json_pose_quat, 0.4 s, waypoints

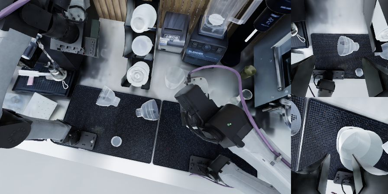R 173 -158 174, 48 4 -88, 30 -95 13, 41. L 277 249 300, 45 -1 -89, 0 -100 1, 87. Camera 17 -15 740, 31 7 -95, 21 -98 0
{"right": {"position": [0.173, -0.158, 0.174], "rotation": [0.023, 0.954, 0.163, 0.249], "gripper": 0.041}, "left": {"position": [0.277, 0.249, 0.300], "rotation": [0.004, 0.972, 0.002, 0.234], "gripper": 0.087}}

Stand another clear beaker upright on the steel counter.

{"right": {"position": [0.177, -0.159, 0.140], "rotation": [0.007, 0.956, 0.155, 0.251]}}
